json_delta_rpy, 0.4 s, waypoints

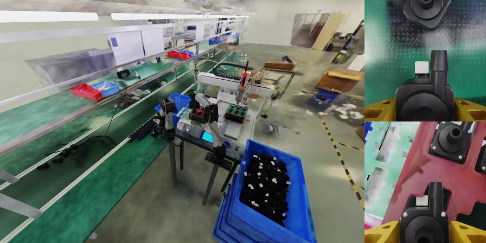R 350 162 330, 46 13 -88, 35 -94 4, 39. L 94 432 111, 1 32 -95, 99 -12 -3, 39. Camera -639 -262 1052, 66 38 -64, 50 -87 0

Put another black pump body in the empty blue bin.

{"right": {"position": {"x": 4.2, "y": 1.7, "z": 53.3}, "rotation": {"roll": 2.9, "pitch": -2.6, "yaw": -0.5}, "grip": 0.30}, "left": {"position": {"x": 10.3, "y": 17.7, "z": 48.4}, "rotation": {"roll": 3.8, "pitch": -2.4, "yaw": -0.1}, "grip": 0.29}}
